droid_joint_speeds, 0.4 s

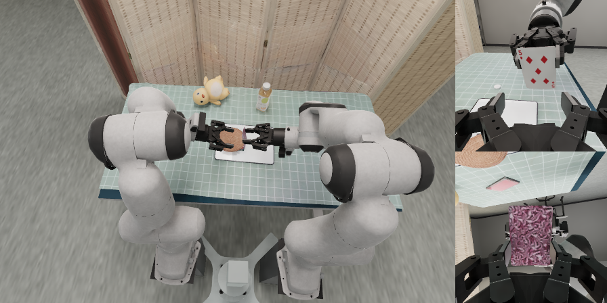R joints -3 2 8 -148 92 107 -6, 421 8 230, 9 97 -24, -98 12 13, 50. L joints 7 7 0 -146 -80 102 106, 424 75 196, 7 -96 -26, -100 -8 3, 73. Camera -173 49 1139, 49 3 -87, 10 -99 2

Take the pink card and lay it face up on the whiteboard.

[-0.10, 0.41, -0.05, 0.27, -0.15, -0.53, -0.43, 0.64, 0.07, 0.32, 0.00, 0.09, -0.13, -0.44, 0.29, 0.14]
